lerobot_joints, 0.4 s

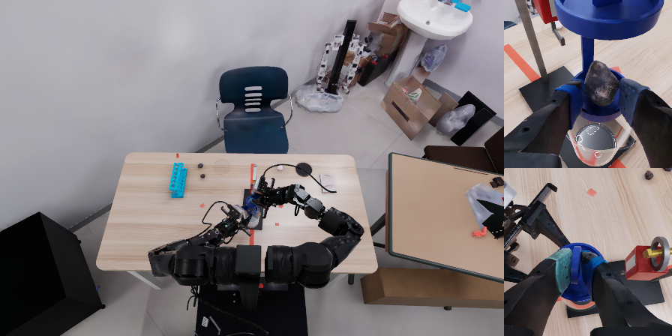R joints 51 44 -67 98 59 29 -34, 303 4 237, 19 78 -59, 97 -24 0, 5. L joints -17 -42 69 92 -39 11 -13, 294 8 155, 70 -67 -25, -69 -72 0, 25. Camera -184 9 1245, 53 -1 -85, 0 -100 1
{"right_j1.pos": 51.4, "right_j2.pos": 44.1, "right_j3.pos": -66.5, "right_j4.pos": 97.5, "right_j5.pos": 59.2, "right_j6.pos": 28.8, "right_j7.pos": -33.9, "right_grip.pos": 5, "left_j1.pos": -16.9, "left_j2.pos": -41.5, "left_j3.pos": 68.5, "left_j4.pos": 92.1, "left_j5.pos": -38.9, "left_j6.pos": 10.5, "left_j7.pos": -12.7, "left_grip.pos": 26}

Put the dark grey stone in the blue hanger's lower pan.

{"right_j1.pos": 51.4, "right_j2.pos": 44.1, "right_j3.pos": -66.5, "right_j4.pos": 97.5, "right_j5.pos": 59.2, "right_j6.pos": 28.8, "right_j7.pos": -34.2, "right_grip.pos": 0, "left_j1.pos": -16.6, "left_j2.pos": -41.5, "left_j3.pos": 68.4, "left_j4.pos": 91.0, "left_j5.pos": -39.2, "left_j6.pos": 9.5, "left_j7.pos": -14.0, "left_grip.pos": 41}
